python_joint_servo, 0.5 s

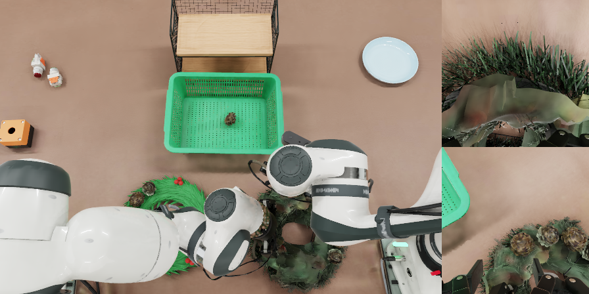R joints 75 -9 -4 -149 -18 133 117, 156 -157 149, 15 -17 -97, -53 -84 7, 66. L joints -100 35 9 -118 -63 176 -120, 49 -137 37, -2 -43 -90, 100 -4 0, 89. Camera -83 5 1051, 36 1 -93, -1 -100 -2
right.servo_j([1.312, -0.156, -0.066, -2.609, -0.308, 2.327, 2.048])
right.gripper.move(0.066)
left.servo_j([-1.749, 0.611, 0.151, -2.054, -1.103, 3.064, -2.086])
left.gripper.move(0.089)

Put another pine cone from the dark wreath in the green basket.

right.servo_j([1.401, -0.396, 0.052, -2.833, -0.293, 2.279, 2.255])
right.gripper.move(0.067)
left.servo_j([-1.745, 0.644, 0.147, -2.038, -1.102, 3.061, -2.085])
